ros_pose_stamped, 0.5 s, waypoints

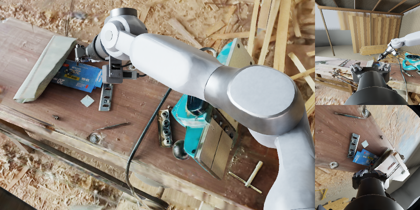R 713 137 70, 37 50 -78, -21 87 46, 11. L 420 330 258, 93 -26 -25, -26 -96 0, 90. Camera 121 -26 941, 44 -4 -90, -10 -100 0
right_pose: {position: {x: 0.7132, y: 0.1372, z: 0.0698}, orientation: {x: -0.054, y: 0.942, z: 0.254, w: 0.212}}
right_gripper: {position: 0.0108}
left_pose: {position: {x: 0.4198, y: 0.3298, z: 0.2584}, orientation: {x: 0.784, y: -0.106, z: 0.606, w: 0.081}}
left_gripper: {position: 0.0898}

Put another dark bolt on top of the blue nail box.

right_pose: {position: {x: 0.7171, y: 0.1419, z: 0.0469}, orientation: {x: -0.054, y: 0.942, z: 0.254, w: 0.212}}
right_gripper: {position: 0.0000}
